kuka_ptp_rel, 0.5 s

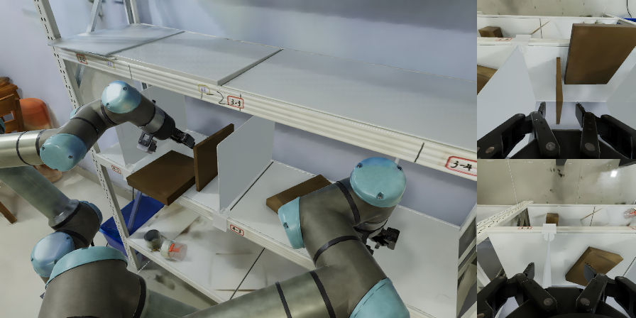R joints 45 -127 112 -95 -71 -40, 372 -410 216, 46 1 -89, 1 100 1, 88. L joints 28 -118 108 -103 -56 -54, 424 163 248, 64 0 -77, 0 100 0, 56. Camera -161 -411 778, 68 43 -60, 53 -85 0

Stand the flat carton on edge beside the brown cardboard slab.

L: PTP_REL {A1 0.18, A2 0.31, A3 0.27, A4 -0.65, A5 0.21, A6 0.21}
L: GRIP(87.6)
